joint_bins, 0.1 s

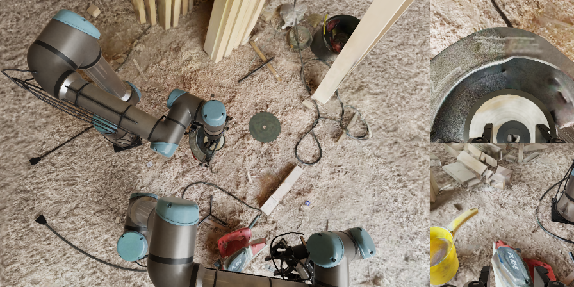R joints 66 -61 55 -46 -116 -27, 489 -471 333, -69 -17 -70, -23 97 0, 48. L joints 47 -90 106 -105 -90 -1, 440 48 227, -1 0 -100, 66 75 -1, 46. Camera 370 -195 1172, 7 22 -97, 95 -30 0

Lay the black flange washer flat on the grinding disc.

128 128 128 128 128 128 139 128 128 128 128 128 128 134
